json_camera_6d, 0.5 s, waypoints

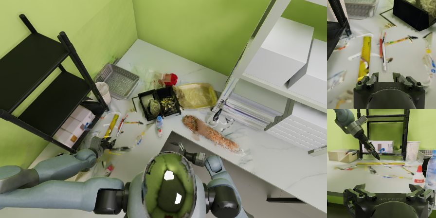R 18 263 1143, -93 -19 30, 31 -85 43, 103. L -330 196 1186, 19 -18 97, 94 31 -13, 35. Camera 1211, 1 -44 -90
{"right": {"position": [0.018, 0.263, 1.143], "rotation": [-0.181, -0.491, -0.852, 0.308, -0.851, 0.425], "gripper": 0.103}, "left": {"position": [-0.330, 0.196, 1.186], "rotation": [0.272, -0.936, -0.223, 0.944, 0.305, -0.128], "gripper": 0.035}}

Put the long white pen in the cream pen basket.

{"right": {"position": [0.018, 0.263, 1.143], "rotation": [-0.180, -0.491, -0.852, 0.306, -0.851, 0.426], "gripper": 0.103}, "left": {"position": [-0.317, 0.175, 1.241], "rotation": [0.236, -0.947, -0.219, 0.958, 0.265, -0.112], "gripper": 0.034}}
